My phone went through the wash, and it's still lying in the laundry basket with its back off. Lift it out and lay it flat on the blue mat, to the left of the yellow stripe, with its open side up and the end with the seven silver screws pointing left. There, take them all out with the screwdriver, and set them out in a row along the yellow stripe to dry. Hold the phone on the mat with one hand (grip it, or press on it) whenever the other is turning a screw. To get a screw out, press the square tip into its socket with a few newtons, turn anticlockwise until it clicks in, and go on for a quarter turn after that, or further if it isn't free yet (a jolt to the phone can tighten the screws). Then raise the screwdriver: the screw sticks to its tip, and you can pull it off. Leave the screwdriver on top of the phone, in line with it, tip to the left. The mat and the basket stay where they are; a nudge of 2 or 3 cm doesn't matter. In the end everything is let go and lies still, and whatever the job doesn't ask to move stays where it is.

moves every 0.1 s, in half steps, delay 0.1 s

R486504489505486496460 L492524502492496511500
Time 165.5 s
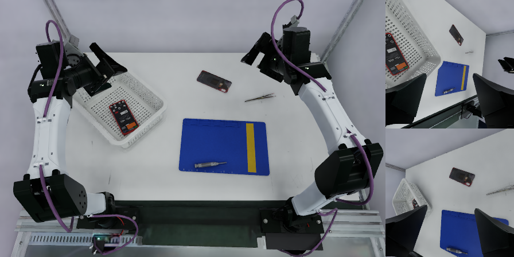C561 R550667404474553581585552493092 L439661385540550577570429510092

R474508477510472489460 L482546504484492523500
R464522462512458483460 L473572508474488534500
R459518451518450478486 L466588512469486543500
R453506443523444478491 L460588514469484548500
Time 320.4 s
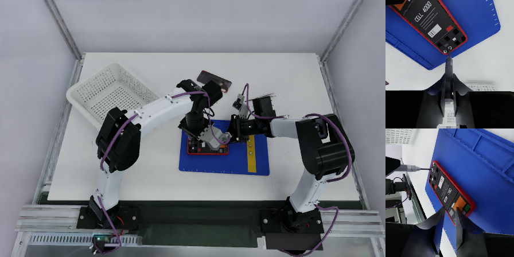C561 R525729363419556516558575532023 L496715361507599492437498422014

R511528490494504492500 L496528497496492506490
R511528490494504492500 L496522497496482506490
R511528490494504492500 L496520497496474506490
R511528490494504492500 L496520497496468506490
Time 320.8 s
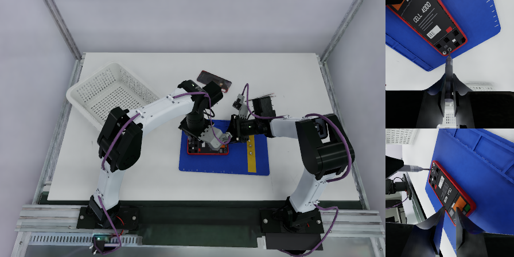C561 R525729363419556515558575532023 L496716361507599491439497421014

R511528490494504492500 L496520500498466505490
R511528490494504492500 L496522500498466505490
R511526490494504492500 L496522500498474505490
R513526490493504490500 L496522497496482506490
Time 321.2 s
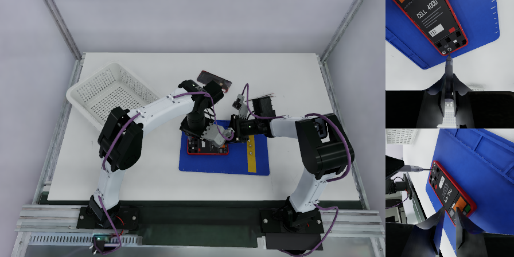C561 R525729363418556515557576532023 L497716361507599492450497413014

R511526490493504490500 L496522497496488506490
R513526490493506490500 L496522497496492506490
R513526490493506490500 L496522497496494506490
R511526490494504492500 L495522498496496506490
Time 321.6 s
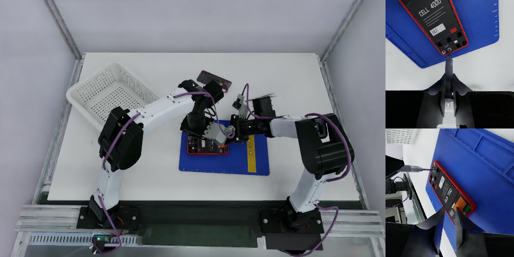C561 R525729363418555515557576532023 L497716361508599493455497411014

R511526490494504492500 L495520498495496504490
R511524490494504492500 L495520498
R513524490494504492500 L496520497
R513524490493504490500 L498520496
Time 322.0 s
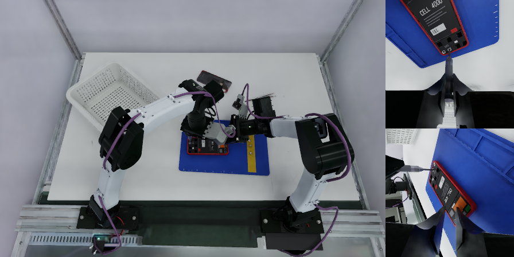C561 R525729363418555515557576532022 L497716361507599493456497410014

R511524490494504492500 L498520496
R511524490494504492500 L498520496
R511526490494504492500 L497520495
R508524494494506492500 L498520496497484504490
R505524497494506492500 L496520497498464505490
R504526498494506492500 L497520499498428505490
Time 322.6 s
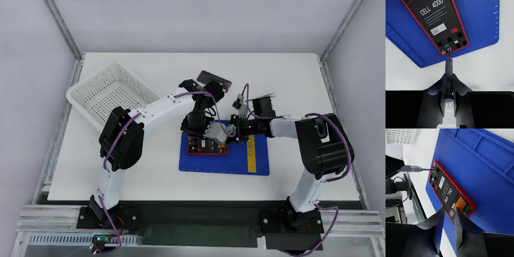C561 R525729363418555515557576532022 L497716361507599493459497409014

R502526499494506492500 L497520499500400504490
R502526499493504490500 L496520497500378504490
R504526498495504489500 L495520498498366505490
R506526495497504488500 L495520498498360505490
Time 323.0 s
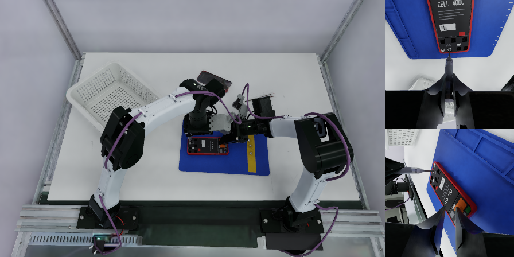C561 R525730363418555515557577530022 L497716362508600498500498400014

R510526493497504488500 L493520499498358505490
R512526492497504488500 L492520497498356505490
R512526492497504488500 L492520497500356504490
R512526492497504488500 L492520497498356505490
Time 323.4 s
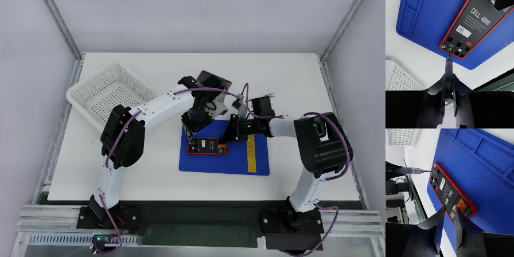C561 R524730363418555515556577530022 L496716362507600504561499421014

R512526492497504488500 L492520497499356507490
R512526492497504488500 L491520495499356507490
R512526492497504488500 L491520495499354507490
R512526492497504488500 L489520496499354507490
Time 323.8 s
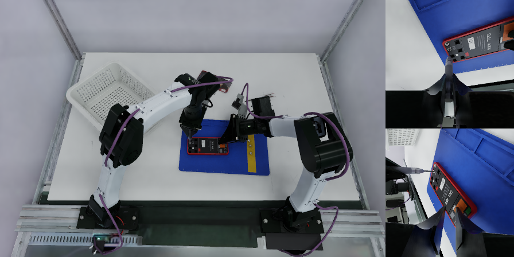C561 R524730363418555515556577530022 L496716362501600508597501475014

R512526492497504488500 L489520494501354506490
R512526492497504488500 L488520493501356506490
R512526492497504488500 L489520492501356506490
R512526492497504488500 L489520492501356506490
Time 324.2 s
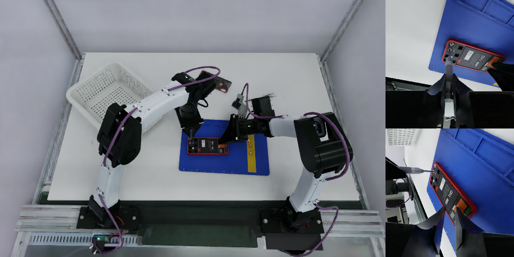C561 R524730363418555515556577530022 L495716362494600507591502540014

R512526492497504488500 L489520492502356508490
R512526492497504488500 L489522492501374506490
R512526492497504488500 L489522492499392507490
R512526492497504488500 L493518494500428504490
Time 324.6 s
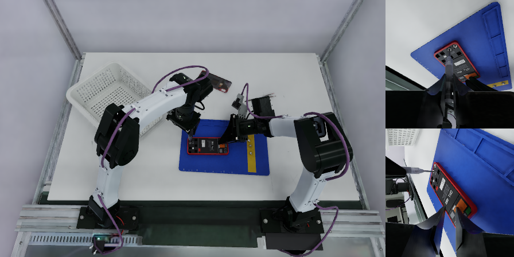C561 R524730363418555515556577531022 L495716362489599503550503587014

R512526492497504488500 L498514496501456502490
R512526492497504488500 L496510495501478502490
R512526492497504488500 L496508495501490502490
R512526492497504488500 L492480493507494497490
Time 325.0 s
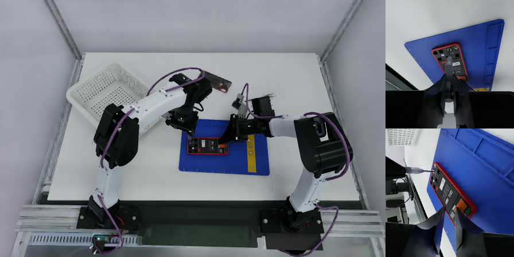C561 R524730363418555515556577531022 L495716361488599500528503596013

R512526492497504488500 L489450490514498491490
R512526492497504488500 L488436488516498488490
R512526492497504488500 L489424490520500486490
R512526492497504488500 L506428499509508478490
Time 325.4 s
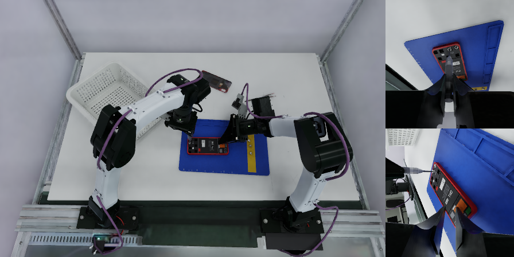C561 R524730363418555515556577531022 L495714361490599502526500597014

R512526492497504488500 L524442509499516470490
R512526492497504488500 L538458520488522466490
R512526492497504488500 L545464530480528463490
R512526492497504488500 L545476534478528464490
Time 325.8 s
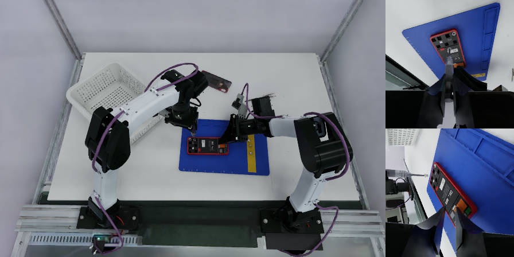C561 R524730363418555515556577531022 L499708362503600501529498596013

R512526492497504488500 L544482528474530464490
R512526492497504488500 L541480527482526466490
R512526492497504488500 L539474532491522471490
R513512494512500488500 L525472519497516479490
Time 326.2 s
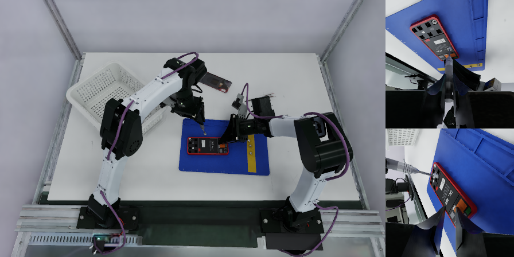C561 R524730363418555515556577531022 L506709371517598490537503593014

R515498495528498485500 L511470504499512487490
R517480494544494486500 L498472492498510492490
R519460493555492485500 L496472491500508496490
R511452504560490487500 L495476494502506495490
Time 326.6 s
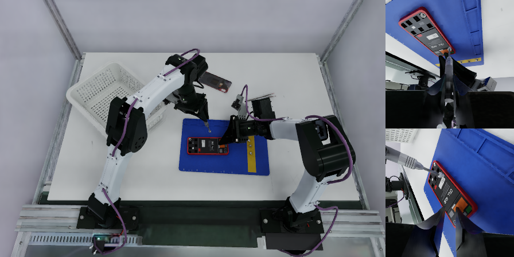C561 R525729362420556519559571539022 L509709373522597487541502591014

R494446516565486492500 L494476496502506495490
R476446529567482493500 L495478498503504496490
R468450535568480494500 L495480498
R466448540570480494500 L497482499
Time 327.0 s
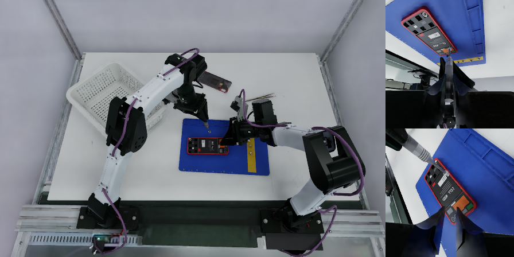C561 R525726362422557527560555558023 L508708372523596486542503590014

R467444542570480494500 L500482500
R466442545571480495500 L501482502
R464440546571480495500 L503484501
R471442542559484499500 L503484501
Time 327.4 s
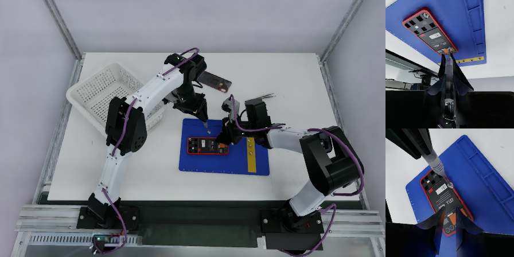C561 R521725365423555532556534576023 L508708372523596486543503590014

R471450538553486499500 L501486502
R471460533549488501500 L501490502
R470464530546488503500
R472470524539490504500
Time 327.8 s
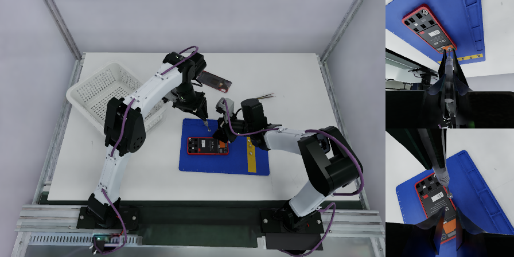C561 R517723369422551537551516585023 L508706372524596488543501590014

R477478517530492503500 L500504500
R478482510522492505500 L500504500
R477482507518492505500 L500504500
R478482504516492506500 L500504500
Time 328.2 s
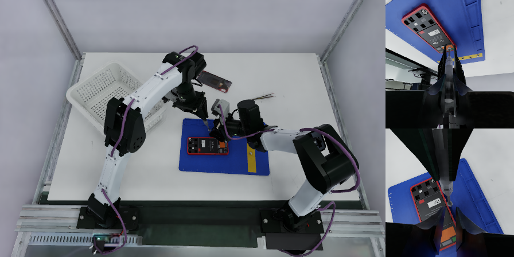C561 R514723370422549538547506588023 L508705372524596488543501590014

R482478504514494507500 L500504500
R486474507515496508500 L500504500
R490472507512496507500 L500504500
R490472507511498508500 L500504500
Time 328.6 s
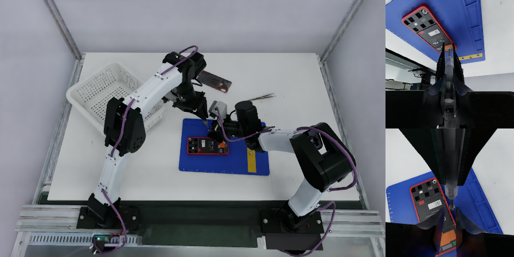C561 R513724370421548538545504589023 L508705372524596488543501590014

R491476504508498507500 L500504500
R491476504508498507500 L500504500
R493476503508498507500 L500504500
R494480501505498506500 L500504500
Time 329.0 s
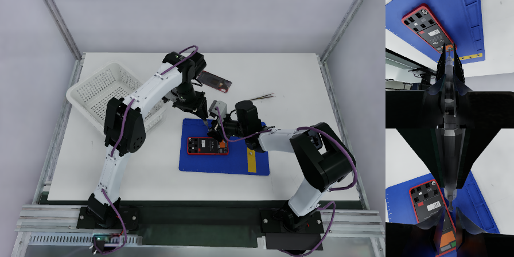C561 R512723371420547539545503589023 L508705372524596488543501590014

R495484498504498505500 L500504500
R496486497 L500504500
R496488497 L500504500
R498488496 L500504500
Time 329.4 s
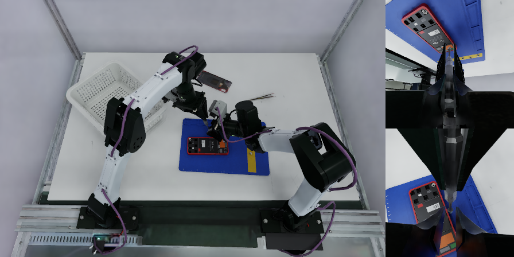C561 R512723371420545539545501590023 L508705372524596488543501590014

R499490498
R499494498 L500504500
hold
hold
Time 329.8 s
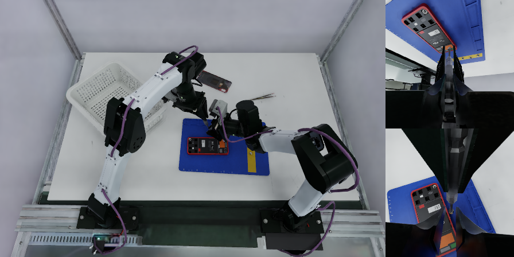C561 R512721371419544539544501590023 L508705372524596488543501590014

hold
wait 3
R502502499498500501485
R502504499498500501484
R500502500498500501489
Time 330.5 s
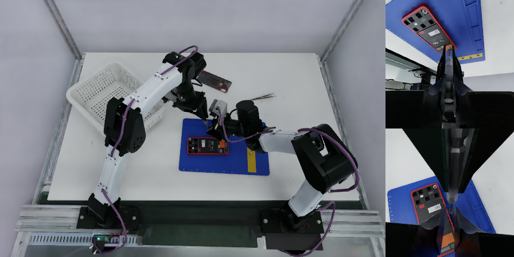C561 R512721371419544539544501590014 L508705372524596488543501590014

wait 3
R502508499497502499500 L496498502
R504514500496502497500 L490492502502498499490
R510522498494502496500 L484476503503496496490
R514530496491504495500 L479462503506496495490
R514532498491504495500 L474446506510494493490
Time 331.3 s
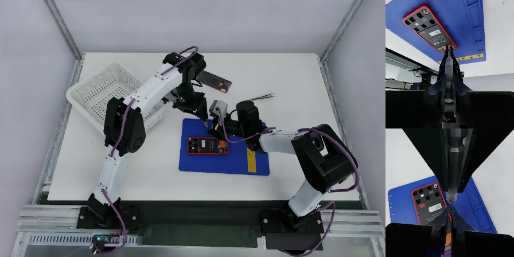C561 R512721370419544539543501590009 L508706372524596487543502590014

R514538496490504494500 L468434508514492493490
R542544482485512483500 L468446508521492501490
R569540472484520475500 L475466507524494509490
R579530470484522470500 L483486506522494514490
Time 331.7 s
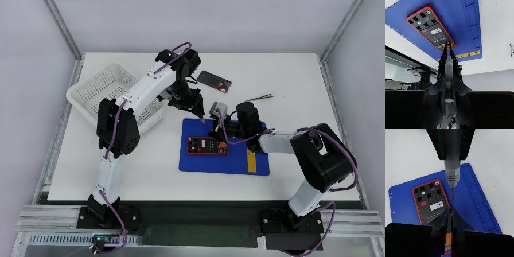C561 R513724368420547537544504590009 L504701372525597492540497592014

R588512467487526468500 L482502504522496518490
R591504468489528468500 L481506498522498523490
R597516461486528465500 L478502491522498523490
R604524453482530462500 L475496485521500521490
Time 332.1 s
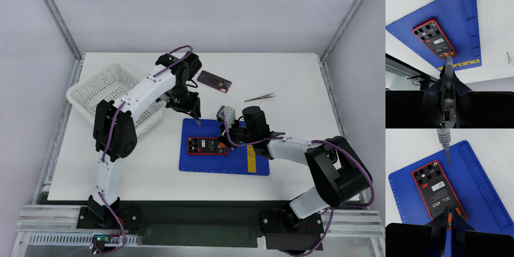C561 R523724363429557542553504585009 L501704371515599498539496592014

R607526450479530461500 L473496480518502520490
R606526448479530461500 L472496478514502520490
R607522445479530461500 L476498482516502519490
R608522443478532462500 L479498488516502519490
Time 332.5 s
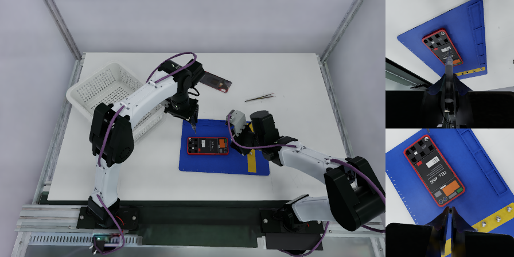C561 R535724357442567546563502578009 L498706367504600503541496591014

R607524441476532463500 L479496492517500518490
R601528446474530464500 L485488501517518512490
R593530449474526464500 L489484505515536508490
R566540467474518468500 L493482508514572507490
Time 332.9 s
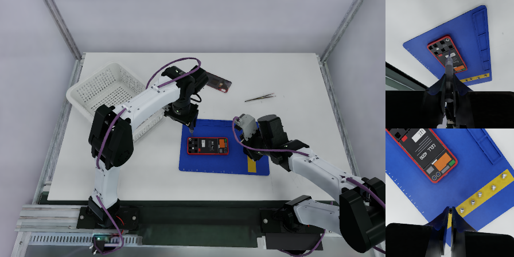C561 R546724351456577547572498570009 L496708365497600507544495590014

R542540487475512474500 L494482507514604507490
R519536502481504483500 L497480508517626508490
R505528511484502490500 L501480511517638508490
R502514519492500493500 L504480514519644507490
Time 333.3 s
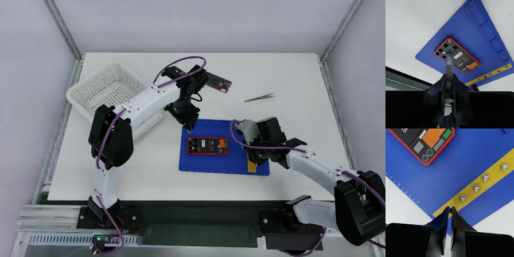C561 R551731347466586537574500567009 L494708364498600510576495564014

R499506522495500494500 L507480514516646506490
R499506522495500494500 L509486514516648506490
R499508522495500494500 L510488513514648507490
R501504517496500495500 L512494512512650507490
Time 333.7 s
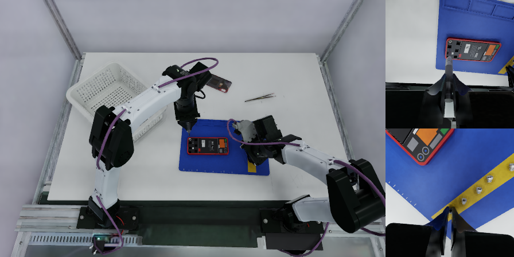C561 R551734347468589533574502567009 L494707365504599514600496506014

R503504512497500495500 L516496510511650506490
R507504506497500495510 L517496512511650506490
R508506503497500495510 L517500512511648506490
R509504500497500495509 L517500512511648506490
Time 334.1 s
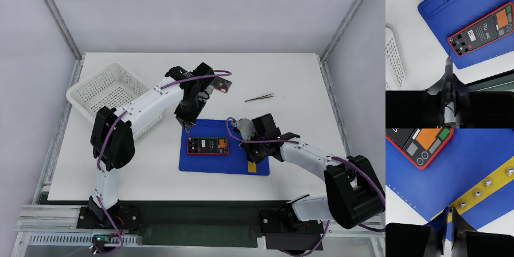C561 R550734348467589533574503567013 L494706364509599512582500443014

R511504499499502494500 L519500511509650505490
R513494499505502496500 L518500509509650505490
R513484499510502498500 L517502508509650505490
R513462499519502502500 L515502504507650506490
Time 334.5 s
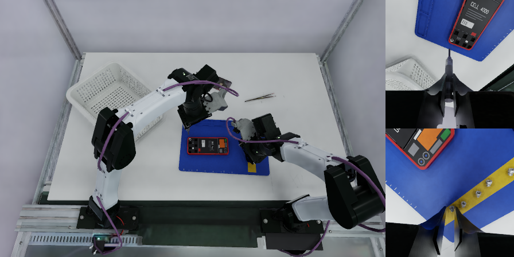C561 R550734348467588533574503567018 L495706366513599508530504405014

R512444501529502506500 L510502498506650508490
R497448512517506518505 L507502492503630507490
R482460522502510528505 L506500489501612506490
R469482528482514537500 L506506489497576504490
